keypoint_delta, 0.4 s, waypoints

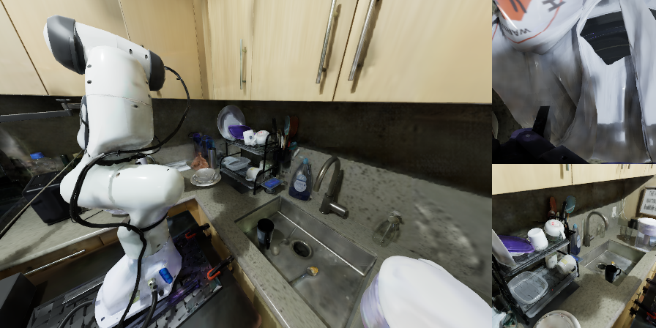R -643 430 679, 1 100 0, -85 0 -52, 83. Camera 579, 1 41 91, 100 -2 0

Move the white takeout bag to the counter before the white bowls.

R496527497497501502497500501
